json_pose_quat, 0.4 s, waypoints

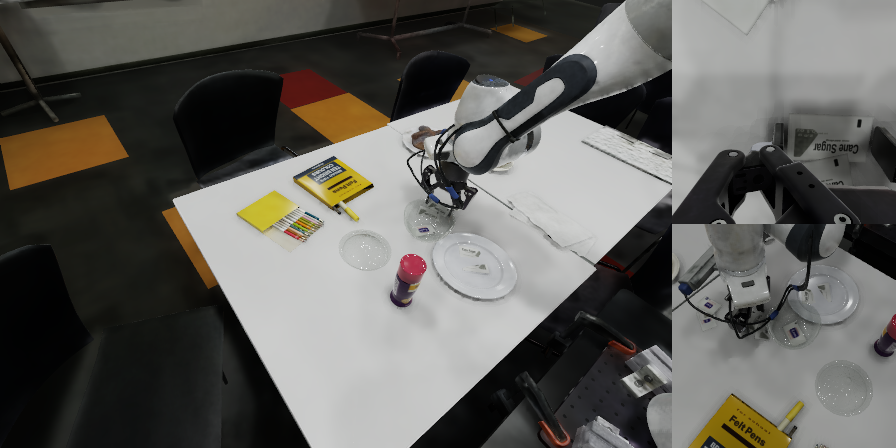R 598 -134 6, 0 1 -100, -98 -19 0, 67. Camera 249 528 618, 53 -45 -72, -59 -80 7
{"arm": {"position": [0.598, -0.134, 0.006], "rotation": [0.003, -0.771, 0.637, 0.002], "gripper": 0.067}}

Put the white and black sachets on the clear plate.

{"arm": {"position": [0.597, -0.134, 0.011], "rotation": [0.000, -0.771, 0.637, 0.000], "gripper": 0.023}}
